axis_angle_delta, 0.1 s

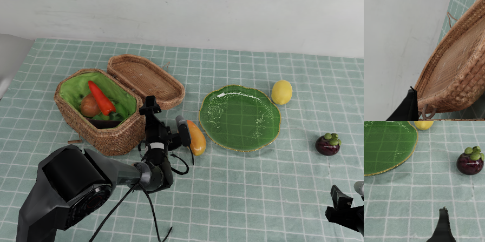R 218 -309 194, 82 2 -57, 2 -100 1, 56. L 455 124 86, 97 17 -17, -14 -21 -97, 98. Camera -14 3 739, 56 6 -82, 10 -99 0

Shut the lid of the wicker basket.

right position: 0.0 0.0 0.0; gripper: 5.7
left position: 1.0 0.0 0.0; rotation: -0.87 -0.50 0.05 0.6; gripper: 9.9
